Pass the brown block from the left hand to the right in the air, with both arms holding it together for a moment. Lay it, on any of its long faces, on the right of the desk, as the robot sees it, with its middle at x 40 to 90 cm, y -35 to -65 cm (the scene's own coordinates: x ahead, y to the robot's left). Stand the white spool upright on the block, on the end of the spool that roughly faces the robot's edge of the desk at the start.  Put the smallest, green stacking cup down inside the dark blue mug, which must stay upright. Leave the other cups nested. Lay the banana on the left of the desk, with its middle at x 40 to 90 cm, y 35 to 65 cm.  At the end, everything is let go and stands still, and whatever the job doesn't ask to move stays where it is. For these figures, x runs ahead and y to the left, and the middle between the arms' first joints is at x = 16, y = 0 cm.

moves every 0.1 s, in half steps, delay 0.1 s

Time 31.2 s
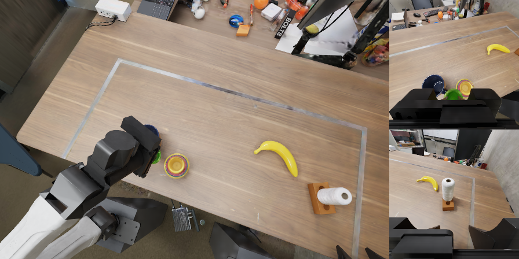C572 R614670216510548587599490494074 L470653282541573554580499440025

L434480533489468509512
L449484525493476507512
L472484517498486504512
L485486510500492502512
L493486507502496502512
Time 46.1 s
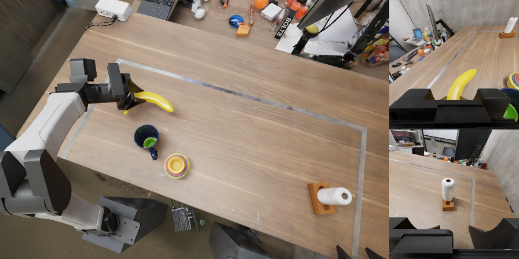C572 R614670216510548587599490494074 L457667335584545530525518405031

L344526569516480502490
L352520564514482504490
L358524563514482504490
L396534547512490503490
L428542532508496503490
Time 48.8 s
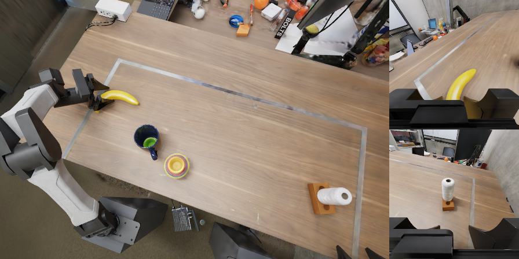C572 R614670216510548587599490494074 L420689349578545543538521410062

hold
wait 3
L500478500502498500500
L500456500502496500500
L500426500506494501500
L500396502508490501500
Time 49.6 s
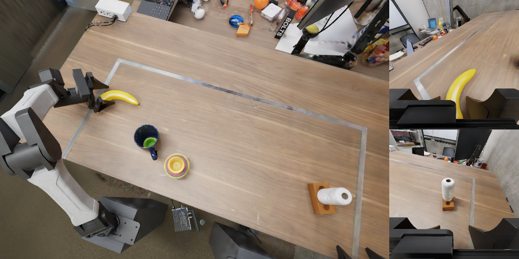C572 R614670216510548587599490494074 L420688349578545543538520410066

L501378488510492501500
L505382468508492501500
L504412462504494500508
L504442460500496498508
L504478466496496496505
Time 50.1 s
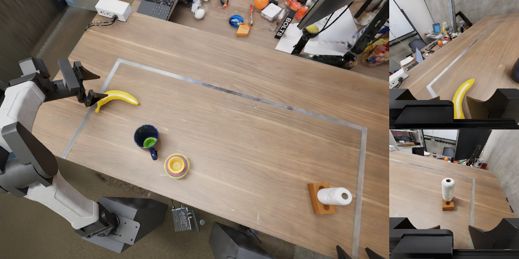C572 R614670216510548587599490494074 L420669347575544549541527413072

L505496474496498496500
L506498481
L506492485
L506492485
L506492485
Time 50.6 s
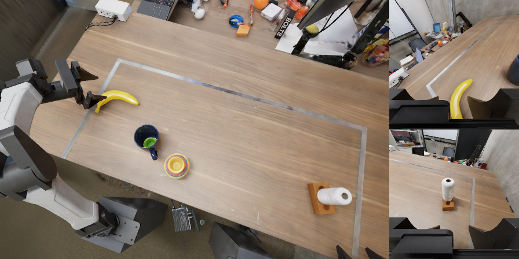C572 R614670216510548587599490494074 L420668345575544548542525413075

L505490489
L503488492
L502492496
L502496498
hold
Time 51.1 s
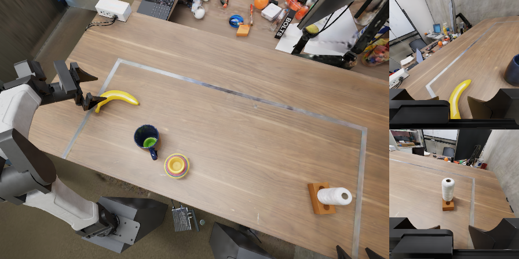C572 R614670216510548587599490494074 L420667343575544549542525413075

hold
hold
hold
hold
hold
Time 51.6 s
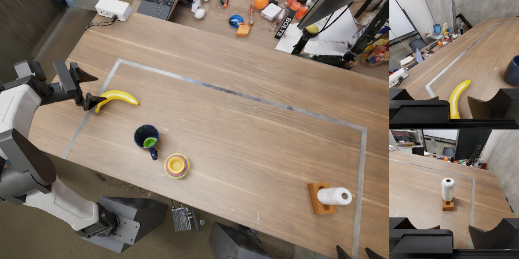C572 R614670216510548587599490494074 L421667343576543549542525413075

hold
hold
hold
hold
hold
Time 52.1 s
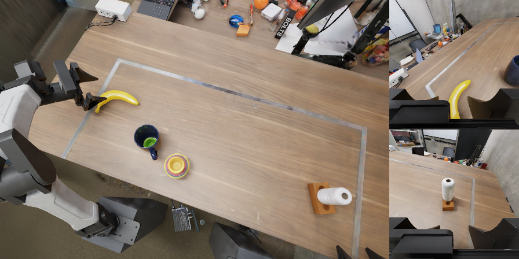C572 R614670216510548587599490494074 L421667343576543549542525413075

hold
hold
hold
hold
hold
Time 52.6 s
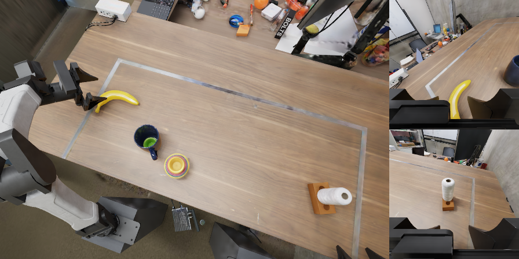C572 R614670216510548587599490494074 L421667343576543549542525413075

done
